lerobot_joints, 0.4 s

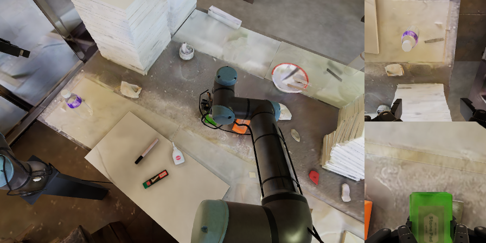R joints 113 -42 63 -111 -90 13, 669 -76 48, 1 1 -100, -17 98 0, 54. L joints 73 -126 112 -103 -82 -17, 379 562 413, 47 1 -88, -2 100 0, 87. Camera 226 -151 907, 36 20 -91, 49 -87 0
{"right_j1.pos": 112.8, "right_j2.pos": -42.4, "right_j3.pos": 62.9, "right_j4.pos": -110.6, "right_j5.pos": -90.0, "right_j6.pos": 12.8, "right_grip.pos": 62, "left_j1.pos": 72.8, "left_j2.pos": -125.6, "left_j3.pos": 111.5, "left_j4.pos": -103.1, "left_j5.pos": -81.6, "left_j6.pos": -16.6, "left_grip.pos": 100}

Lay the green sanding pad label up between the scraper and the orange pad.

{"right_j1.pos": 109.1, "right_j2.pos": -39.2, "right_j3.pos": 58.7, "right_j4.pos": -109.4, "right_j5.pos": -90.0, "right_j6.pos": 19.2, "right_grip.pos": 16, "left_j1.pos": 72.8, "left_j2.pos": -125.6, "left_j3.pos": 111.5, "left_j4.pos": -103.1, "left_j5.pos": -81.6, "left_j6.pos": -16.6, "left_grip.pos": 100}
